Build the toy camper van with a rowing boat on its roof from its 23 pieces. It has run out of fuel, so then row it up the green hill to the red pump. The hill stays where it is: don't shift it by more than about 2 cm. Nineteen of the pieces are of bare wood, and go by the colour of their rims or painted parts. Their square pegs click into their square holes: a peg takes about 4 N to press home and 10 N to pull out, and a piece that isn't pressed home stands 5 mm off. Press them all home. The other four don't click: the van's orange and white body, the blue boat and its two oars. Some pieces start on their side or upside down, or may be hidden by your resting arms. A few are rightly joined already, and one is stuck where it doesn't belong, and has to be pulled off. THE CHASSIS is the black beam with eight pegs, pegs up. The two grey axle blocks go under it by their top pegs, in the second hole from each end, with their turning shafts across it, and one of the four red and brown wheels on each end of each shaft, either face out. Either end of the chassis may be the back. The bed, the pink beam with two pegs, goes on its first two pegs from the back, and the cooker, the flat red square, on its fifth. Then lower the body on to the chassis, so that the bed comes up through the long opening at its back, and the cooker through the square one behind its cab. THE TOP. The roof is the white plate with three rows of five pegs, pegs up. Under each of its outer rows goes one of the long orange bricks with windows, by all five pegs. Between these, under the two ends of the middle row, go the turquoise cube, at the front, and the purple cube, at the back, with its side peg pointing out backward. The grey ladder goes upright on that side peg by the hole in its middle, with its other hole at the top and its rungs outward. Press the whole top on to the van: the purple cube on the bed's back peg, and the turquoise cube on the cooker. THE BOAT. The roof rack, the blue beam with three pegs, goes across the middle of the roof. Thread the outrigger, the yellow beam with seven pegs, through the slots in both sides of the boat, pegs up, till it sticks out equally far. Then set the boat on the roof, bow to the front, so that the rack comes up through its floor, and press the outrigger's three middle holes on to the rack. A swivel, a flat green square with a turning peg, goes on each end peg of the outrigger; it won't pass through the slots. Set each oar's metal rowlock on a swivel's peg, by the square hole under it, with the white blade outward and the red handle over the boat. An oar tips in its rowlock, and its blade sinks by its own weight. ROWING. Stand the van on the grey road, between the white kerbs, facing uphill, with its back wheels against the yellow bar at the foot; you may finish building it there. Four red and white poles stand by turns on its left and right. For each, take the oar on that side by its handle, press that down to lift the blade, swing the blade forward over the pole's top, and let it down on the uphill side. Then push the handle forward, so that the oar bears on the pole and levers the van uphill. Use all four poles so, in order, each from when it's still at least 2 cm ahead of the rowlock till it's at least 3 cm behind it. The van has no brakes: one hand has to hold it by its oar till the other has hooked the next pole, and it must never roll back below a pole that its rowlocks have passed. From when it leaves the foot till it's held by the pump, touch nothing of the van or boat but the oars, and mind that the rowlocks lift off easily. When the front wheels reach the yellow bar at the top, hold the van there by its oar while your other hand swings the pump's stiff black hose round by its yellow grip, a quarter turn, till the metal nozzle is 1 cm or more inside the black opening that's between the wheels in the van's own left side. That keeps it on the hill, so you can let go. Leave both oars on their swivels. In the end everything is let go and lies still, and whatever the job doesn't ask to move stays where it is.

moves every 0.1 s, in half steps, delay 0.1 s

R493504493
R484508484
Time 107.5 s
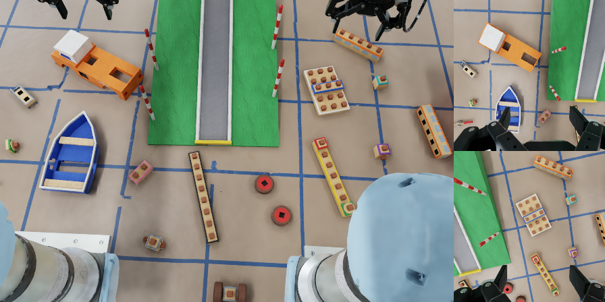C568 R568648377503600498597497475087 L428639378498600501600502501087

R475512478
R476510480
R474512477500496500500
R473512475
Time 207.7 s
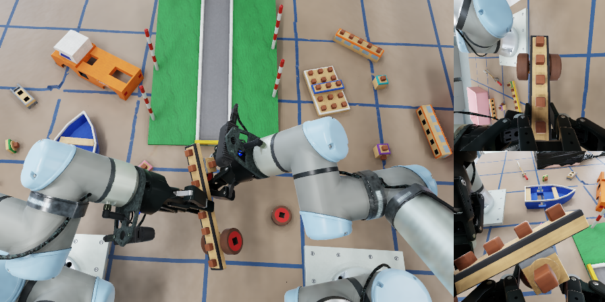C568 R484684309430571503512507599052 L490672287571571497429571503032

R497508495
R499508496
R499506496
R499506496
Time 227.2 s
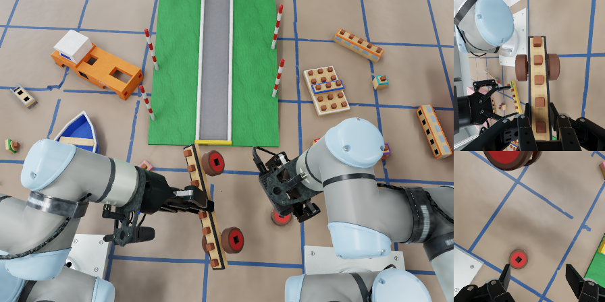C568 R528691298479598500452489587079 L490672287571571497429571503032

R522548490499498484500
R522548490499498484500
R519546489499498484500
R518544490500500486500
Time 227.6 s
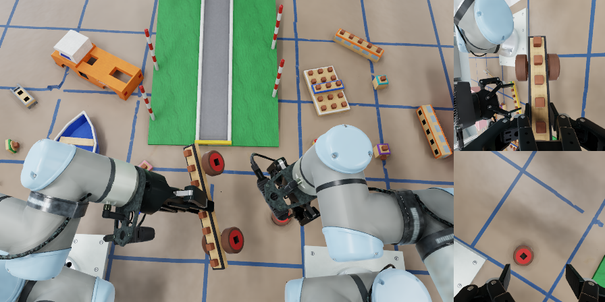C568 R531696297486599500451493587079 L490672287571571497429571503032

R516542491500500486500
R513540491501500487500
R511536492500498490500
R510534493500498490500
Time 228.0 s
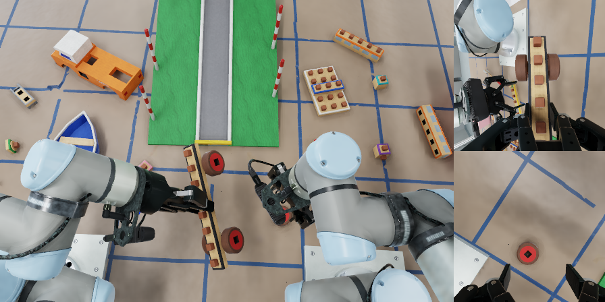C568 R533701296491600500450496587079 L490672287571571497429571503032

R510532493499498491500
R508528494499500491500
R508526494500500493500
R508524494500500493500
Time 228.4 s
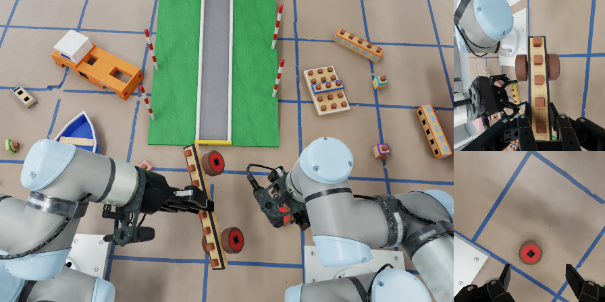C568 R534704296495600500450498586079 L490672287571571497429571503032

R507522495
R507520495
R505516497
R504514495499500496500
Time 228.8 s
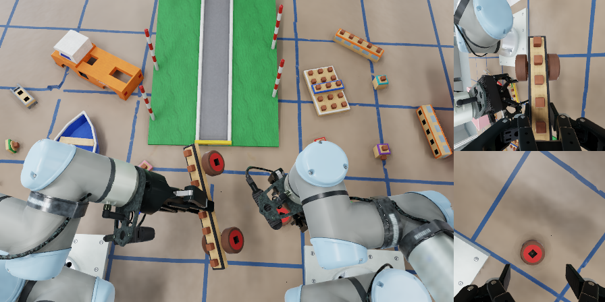C568 R535707295497600500450499586079 L490672287571571497429571503032

R502514496
R502514496
R502514496
R502512496
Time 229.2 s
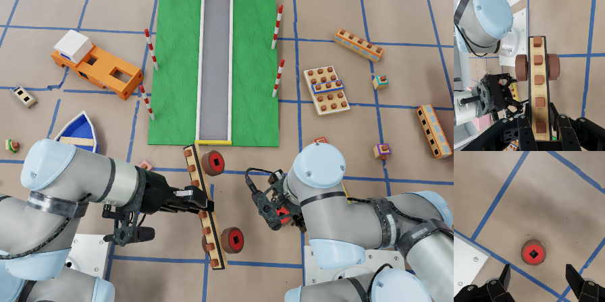C568 R535708295499600500450499586079 L490672287571571497429571503032

R502512496
R501512497
R501512497
R502510499
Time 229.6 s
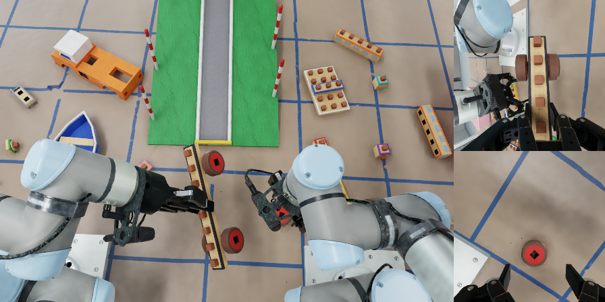C568 R535709295499600500450499586079 L490672287571571497429571503032

R502510499
R503510498
R502512496
R502512496
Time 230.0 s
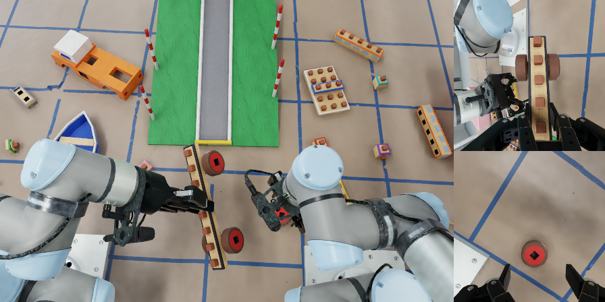C568 R535710295499600500450499586079 L490672287571571497429571503032

R502512496499500498500
R502510499
R502506499
R501504497
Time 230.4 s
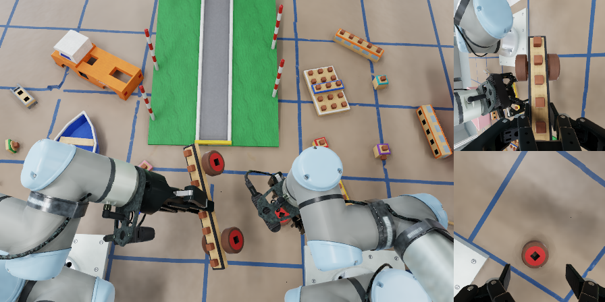C568 R535711295499600500450500586079 L490672287571571497429571503032

R501504497
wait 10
R501510502500498500500
R501520502500496500500
R501524502
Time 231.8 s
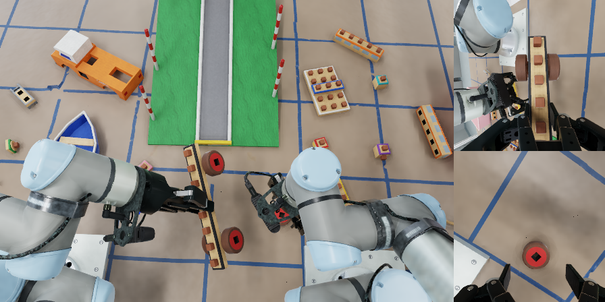C568 R535712295500600500449500586079 L490672287571571497429571503032

R501528502
R501530502
R500530500
R500530500
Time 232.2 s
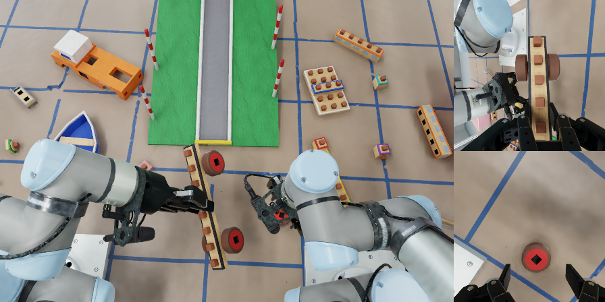C568 R536715295500600500448500585079 L490672287571571497429571503032

R500528500
R500524500500498500500
R500520500
R500518500
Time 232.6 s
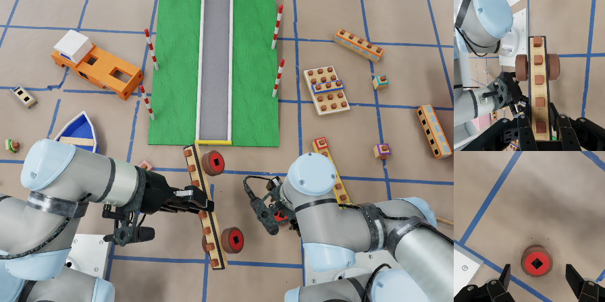C568 R536719295500600500448500585079 L490672287571571497429571503032

R501518502
R501516502
R501516502
R500514500
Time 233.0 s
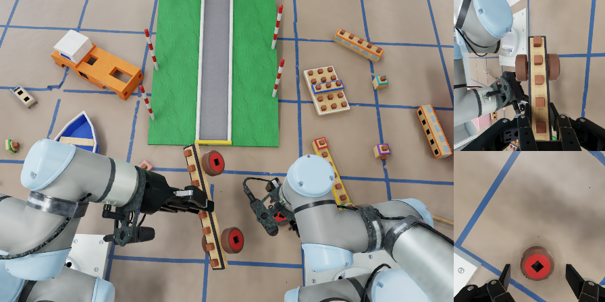C568 R536721295500600500447500585079 L490672287571571497429571503032

R500512500
R500510500
R500510500
R500508500
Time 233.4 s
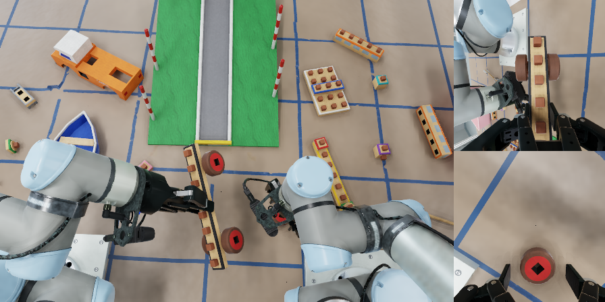C568 R536722295500600500447500585079 L490672287571571497429571503032

R500508500
R500508500
R501508502
R501508502
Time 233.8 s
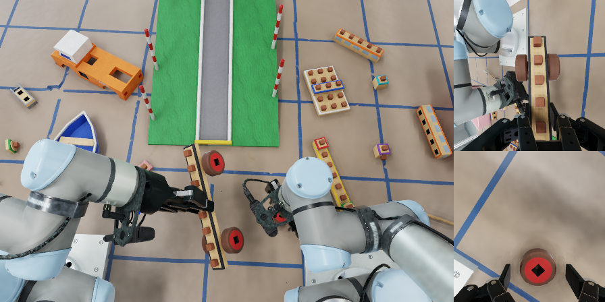C568 R536723295500600500447500585079 L490672287571571497429571503032

R501508502
R500508500
R500508500
R500508500
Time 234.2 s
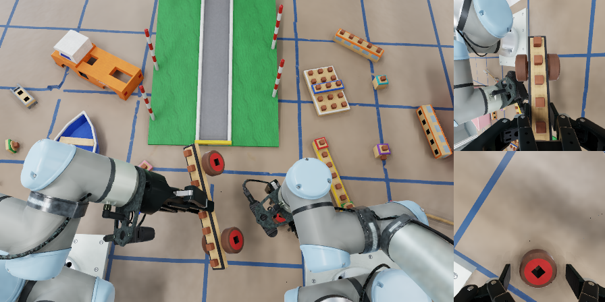C568 R536724295500600500447500585079 L490672287571571497429571503032

R500506500
R500504500500500500460
R501502502500500500460
R501502502500500500460
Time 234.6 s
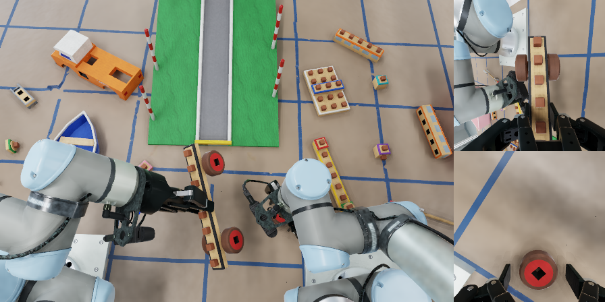C568 R536725295500600500447500585079 L490672287571571497429571503032

hold
R500500500500500500460
R500496500500500500460
R501490494500500500460
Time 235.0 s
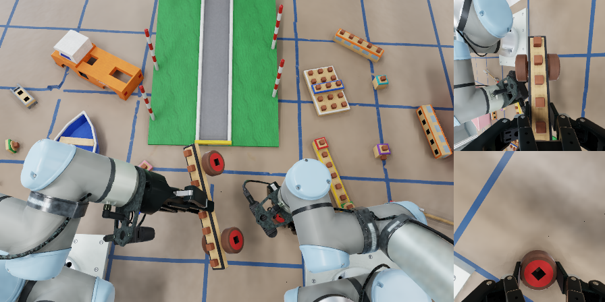C568 R536725295500600499447500585052 L490672287571571497429571503032

R501492497502500499460
R501492497
R500494500
hold
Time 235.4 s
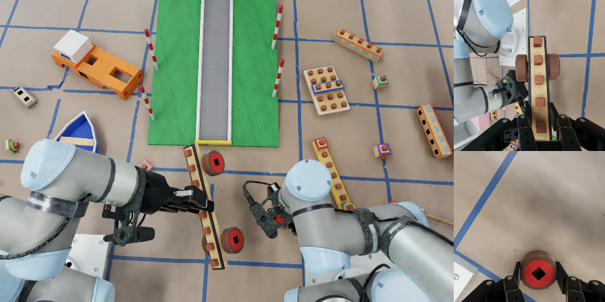C568 R536724294500600500447500585052 L490672287571571497429571503032

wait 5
L495494503498496504490
L490486507496492508490
L482480513490484517490
L475476517487476524490
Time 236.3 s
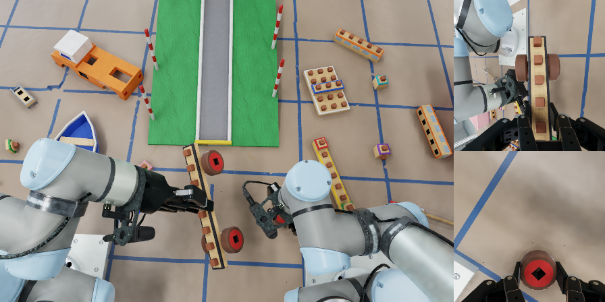C568 R536724294500600500447500585052 L489672288570572498428570502032

L469476522482470530490
L466476524477464533490
L470482521479470529490
L472480522476468529490
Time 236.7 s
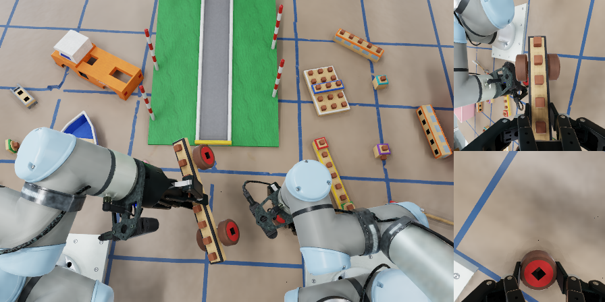C568 R536724294500600500447500585052 L486669290562579500422561489032

L472480522473466531490
L477484519478472525490
L475484520475468527490
L475482520471466528490
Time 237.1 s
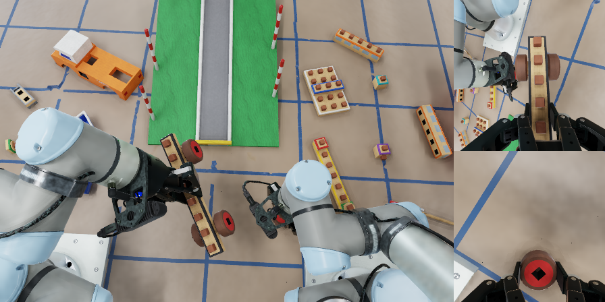C568 R536724294500600500447500585052 L483667292552585499418550473032

L474480523467462530490
L473478524463458531490
L474478525460456530490
L477478526457456530490
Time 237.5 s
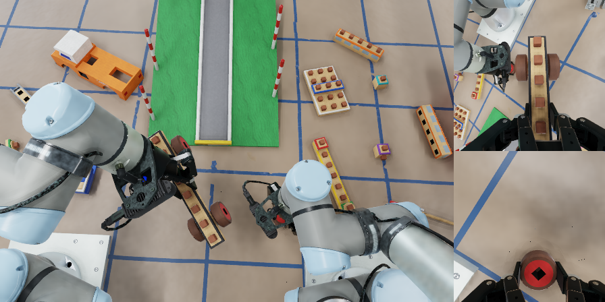C568 R536724294500600500447500585052 L480665295542591494418535454032

L478476525456454528490
L481476525453454528490
L484476526451454524490
L488476525452454521490
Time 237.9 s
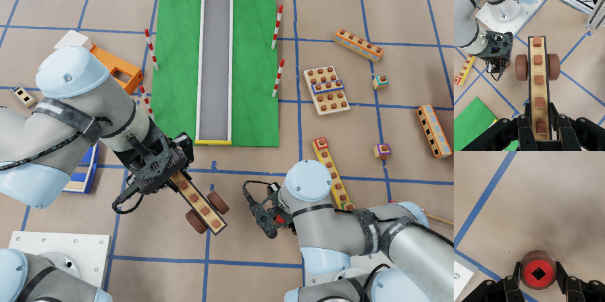C568 R536724294500600500447500585052 L477662298533593485426516435032

L492474523450454520490
L494474523451454517490
L500474522449454514490
L503474522448454512490
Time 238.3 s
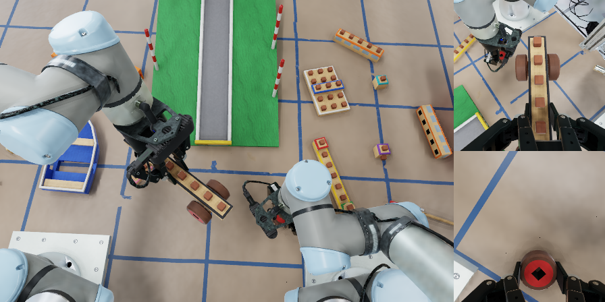C568 R536724294500600500447500585052 L476659301530591472439495421032

L509474520448456509490
L513474518447456508490
L519474516447456505490
L522476514446454503490
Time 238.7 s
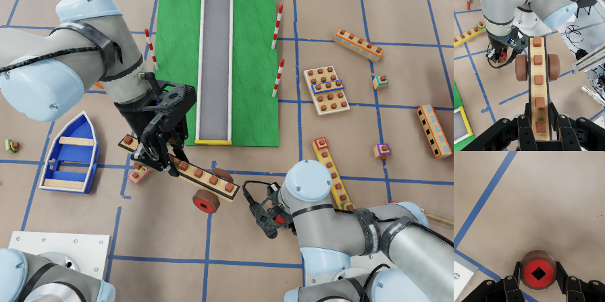C568 R536724294500600500447500585052 L477656303532585458455475414032

R499488498 L524478513451458500490
R499476498 L522480511454462498490
R499464498 L522482511461466496490
R498466501 L517488507471474496490
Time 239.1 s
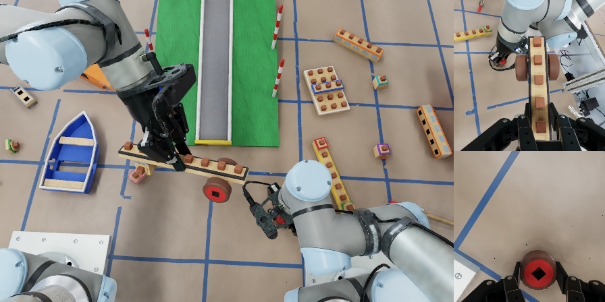C568 R536723294500600500447501585052 L480653304540575448470457415032

R497464495501502502490 L516490506476478497490
R495462489502504503490 L513492505481482496490
R493460486502506503490 L512494504482484498490
R492458481504506502490 L512494504483486497490
